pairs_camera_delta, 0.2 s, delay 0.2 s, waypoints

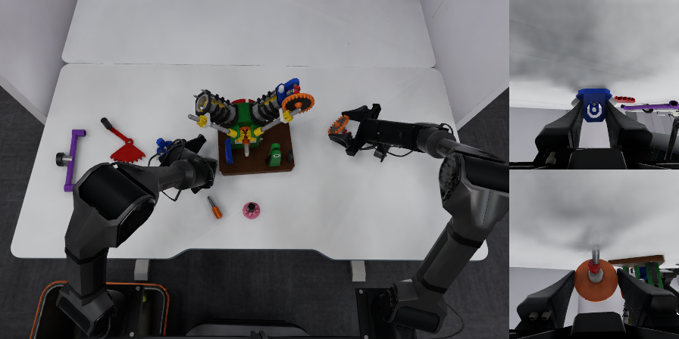R 236 -119 917, -69 -21 69, -54 79 -30, 71. L -227 -47 901, -52 -24 82, -72 65 -26, 32. Camera 849, 2 -39 -92

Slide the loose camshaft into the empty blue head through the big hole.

R: position x=-2 y=+5 z=+13 rotation rx=-0.8 ry=-2.2 rz=+1.7 grip=-41 | L: position x=-4 y=-4 z=-5 rotation rx=+1.2 ry=-1.4 rz=+0.0 grip=-32
